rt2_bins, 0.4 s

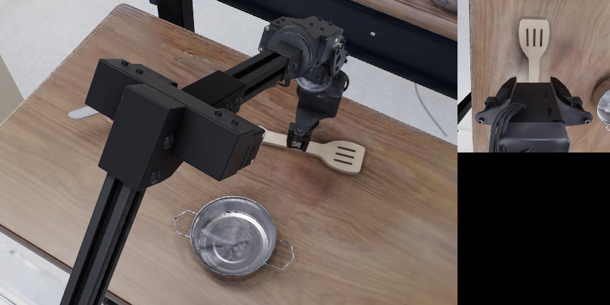R 427 -10 47, -1 1 -100, -97 -26 0, 48. Camera 30 -148 635, 45 28 -84, 53 -85 0

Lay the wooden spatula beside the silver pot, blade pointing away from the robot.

0 127 129 122 128 128 128 34
